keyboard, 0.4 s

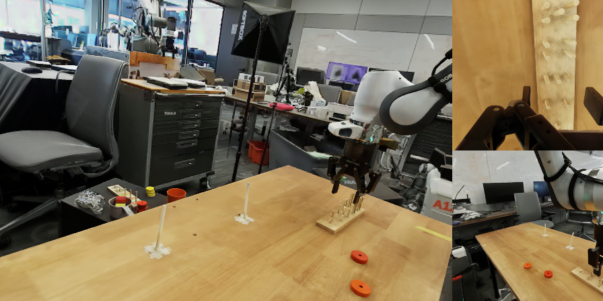R 383 312 752, 0 100 2, 64 2 -77, 58. Camera 385, 4 29 96, 99 -14 0

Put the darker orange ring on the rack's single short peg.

> a9 f1 s46 e12
